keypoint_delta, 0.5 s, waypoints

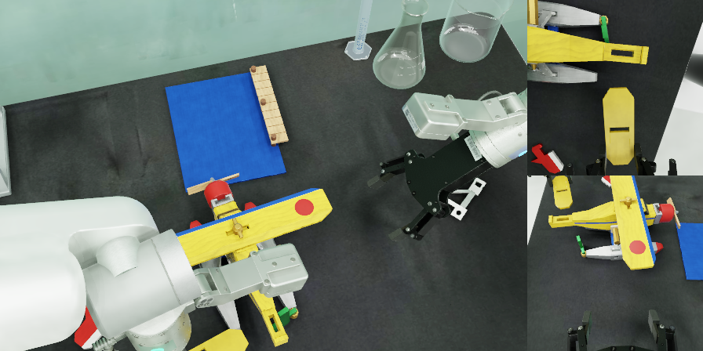R 157 709 394, -69 70 -18, -27 -1 96, 69. L -92 733 201, 2 100 1, 49 0 -87, 33. Camera 821, 0 85 53, 100 0 0

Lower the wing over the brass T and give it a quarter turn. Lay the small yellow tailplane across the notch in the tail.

R500500500501500495498500504 L546467525482499530518499474
